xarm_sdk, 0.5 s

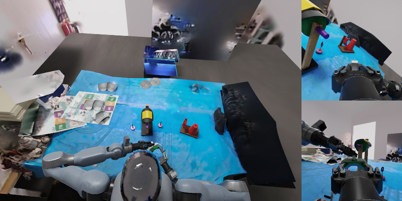R 309 -66 156, 82 57 1, 57 -82 2, 68. L 344 -45 187, 35 -86 -36, -71 -50 50, 20. Camera -56 -20 1242, 62 1 -79, 6 -100 3
right.set_servo_cartesian([309.3, -66.0, 156.0, 64.2, -88.6, 150.9])
right.set_gripper_position(560)
left.set_servo_cartesian([343.8, -45.0, 187.0, 126.0, -51.9, -7.5])
left.set_gripper_position(165)

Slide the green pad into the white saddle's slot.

right.set_servo_cartesian([312.6, -64.0, 155.1, 82.0, -89.0, 133.0])
right.set_gripper_position(459)
left.set_servo_cartesian([341.9, -46.9, 188.7, 125.8, -51.9, -7.5])
left.set_gripper_position(59)
